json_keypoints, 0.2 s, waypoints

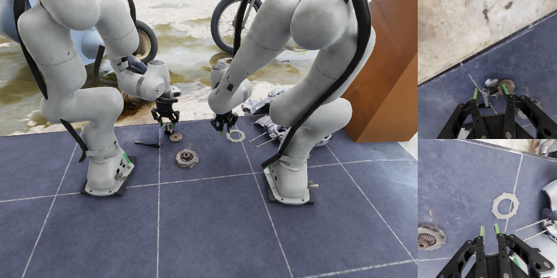R 194 -121 75, 2 -11 -99, 40 -91 11, 29. L 252 179 53, 0 0 -100, -15 -99 0, 62. Camera -610 -80 788, 72 4 -69, 5 -100 0
{"right": {"points": [191.3, -107.9, 194.5, 184.4, -98.2, 72.6, 204.0, -143.1, 77.9]}, "left": {"points": [251.6, 179.5, 173.1, 245.4, 138.9, 53.2, 257.7, 219.8, 53.1]}}

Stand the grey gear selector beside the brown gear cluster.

{"right": {"points": [253.6, -194.0, 177.0, 241.9, -174.2, 56.7, 265.5, -217.6, 57.4]}, "left": {"points": [251.8, 179.7, 173.4, 245.2, 138.6, 53.6, 257.7, 219.8, 53.2]}}
